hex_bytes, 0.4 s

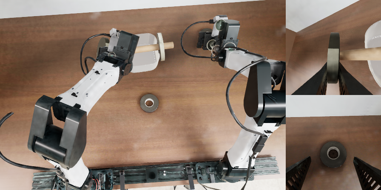R 286 736 516, 0 63 77, 100 0 0, 90. L -152 669 389, -46 66 60, 86 50 11, 17. Camera 791, -1 95 31, 100 1 0

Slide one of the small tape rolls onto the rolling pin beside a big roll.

7B37FF8DA7F47F48090637CF84583F7F77CC820FFF
